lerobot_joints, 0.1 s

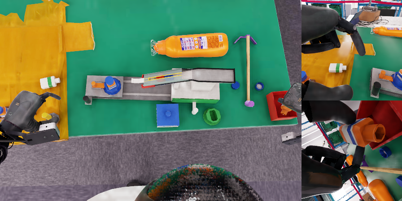R joints -21 -64 44 -75 70 -17 -31, 359 -478 75, 38 -18 -91, 49 87 4, 28, tips 26 125 113, 34 127 152, 23 95 76, -2 102 77, -25 106 74. L joints 12 53 -10 -109 -19 -3 -11, 326 301 182, 22 -57 -79, -93 12 -34, 51, tips 49 -116 124, 49 -142 150, 20 -97 66, 0 -104 68, -17 -108 66. Camera 145 9 985, 24 0 -97, -1 -100 0
{"right_j1.pos": -21.0, "right_j2.pos": -64.1, "right_j3.pos": 43.7, "right_j4.pos": -74.9, "right_j5.pos": 70.0, "right_j6.pos": -16.9, "right_j7.pos": -30.9, "right_grip.pos": 28, "right_thumb_x.pos": 26.4, "right_thumb_y.pos": 125.1, "right_thumb_z.pos": 113.2, "right_index_x.pos": 34.2, "right_index_y.pos": 127.0, "right_index_z.pos": 152.0, "right_middle_x.pos": 22.7, "right_middle_y.pos": 95.4, "right_middle_z.pos": 75.8, "right_ring_x.pos": -2.4, "right_ring_y.pos": 101.6, "right_ring_z.pos": 77.4, "right_little_x.pos": -24.8, "right_little_y.pos": 105.6, "right_little_z.pos": 74.0, "left_j1.pos": 11.5, "left_j2.pos": 52.6, "left_j3.pos": -9.7, "left_j4.pos": -108.5, "left_j5.pos": -18.8, "left_j6.pos": -2.7, "left_j7.pos": -10.9, "left_grip.pos": 51, "left_thumb_x.pos": 48.9, "left_thumb_y.pos": -116.1, "left_thumb_z.pos": 124.1, "left_index_x.pos": 49.2, "left_index_y.pos": -142.4, "left_index_z.pos": 150.1, "left_middle_x.pos": 20.3, "left_middle_y.pos": -97.4, "left_middle_z.pos": 66.0, "left_ring_x.pos": 0.2, "left_ring_y.pos": -104.3, "left_ring_z.pos": 67.6, "left_little_x.pos": -16.5, "left_little_y.pos": -108.3, "left_little_z.pos": 65.7}

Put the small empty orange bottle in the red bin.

{"right_j1.pos": -23.3, "right_j2.pos": -64.9, "right_j3.pos": 48.0, "right_j4.pos": -74.5, "right_j5.pos": 68.7, "right_j6.pos": -17.7, "right_j7.pos": -29.6, "right_grip.pos": 23, "right_thumb_x.pos": 26.4, "right_thumb_y.pos": 125.1, "right_thumb_z.pos": 113.3, "right_index_x.pos": 34.2, "right_index_y.pos": 126.9, "right_index_z.pos": 152.0, "right_middle_x.pos": 22.7, "right_middle_y.pos": 95.4, "right_middle_z.pos": 75.8, "right_ring_x.pos": -2.4, "right_ring_y.pos": 101.6, "right_ring_z.pos": 77.4, "right_little_x.pos": -24.8, "right_little_y.pos": 105.6, "right_little_z.pos": 74.0, "left_j1.pos": 11.5, "left_j2.pos": 52.6, "left_j3.pos": -9.7, "left_j4.pos": -108.5, "left_j5.pos": -18.8, "left_j6.pos": -2.7, "left_j7.pos": -10.9, "left_grip.pos": 50, "left_thumb_x.pos": 49.1, "left_thumb_y.pos": -115.7, "left_thumb_z.pos": 124.5, "left_index_x.pos": 49.3, "left_index_y.pos": -143.3, "left_index_z.pos": 150.3, "left_middle_x.pos": 20.3, "left_middle_y.pos": -97.4, "left_middle_z.pos": 66.0, "left_ring_x.pos": 0.2, "left_ring_y.pos": -104.3, "left_ring_z.pos": 67.5, "left_little_x.pos": -16.5, "left_little_y.pos": -108.3, "left_little_z.pos": 65.7}
